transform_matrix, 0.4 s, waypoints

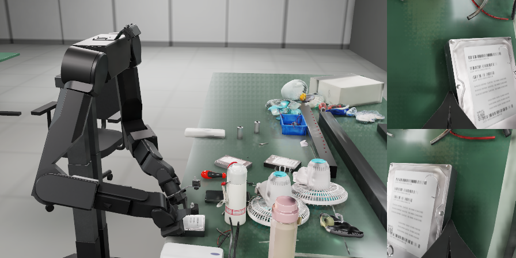R 414 -223 17, 38 39 -84, 25 -91 -32, 0. L 405 -110 15, 47 -31 -83, -6 -95 32, 0. Base. Camera 628 -1408 828, -14 93 -34, 99 15 0
right matrix: 0.890 0.252 0.381 0.414 0.090 -0.914 0.395 -0.223 0.448 -0.317 -0.836 0.017; gripper: 0.000
left matrix: 0.881 -0.062 0.469 0.405 0.097 -0.947 -0.307 -0.110 0.463 0.316 -0.828 0.015; gripper: 0.000
base: 0.000 0.000 0.000

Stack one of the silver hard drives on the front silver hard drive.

right matrix: 0.885 0.264 0.383 0.416 0.095 -0.908 0.407 -0.217 0.455 -0.324 -0.829 0.029
left matrix: 0.873 -0.070 0.482 0.407 0.101 -0.942 -0.319 -0.117 0.477 0.327 -0.816 0.031
